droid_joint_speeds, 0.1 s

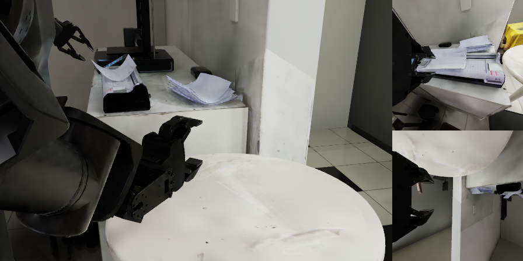R joints 31 -94 31 -143 39 20 -38, 306 -150 212, 70 72 0, 0 -1 100, 70. L joints -72 167 -97 -127 -11 -25 -19, 103 588 265, 68 23 -70, -71 -5 -70, 36. Camera 164 -751 462, 22 91 -35, 97 -23 0

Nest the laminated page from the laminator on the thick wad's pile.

[0.00, 0.00, 0.00, 0.00, 0.00, 0.00, 0.00, 0.34, 0.00, -0.03, -0.06, 0.06, -0.06, -0.02, 0.06, 0.65]
